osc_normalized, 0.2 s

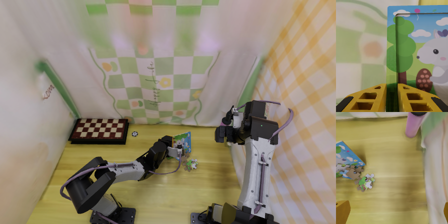R 271 -275 306, 46 2 -89, -1 -100 -2, 94. L 341 -19 153, 88 -39 -28, -34 -11 -93, 10. Camera -116 -25 881, 67 4 -75, 6 -100 1

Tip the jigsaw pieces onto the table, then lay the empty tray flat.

[0.000, 0.000, 0.000, 0.000, 0.000, 0.000, -1.00, -0.063, -0.052, 0.044, 0.085, -0.150, -0.137, 1.00]
